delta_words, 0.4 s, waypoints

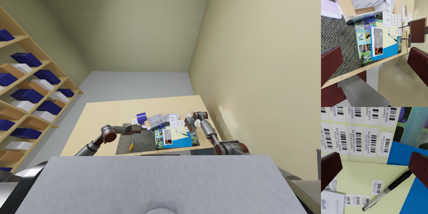R 308 979 414, -1 100 0, 31 0 -95, 84. L -161 772 311, 64 72 26, 75 -66 0, 83. Base. Camera 1015, 0 80 60, 100 0 0

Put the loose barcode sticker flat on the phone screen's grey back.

R right 19 away 3 cw 5 open 1 L right 0 open 1 B500500500
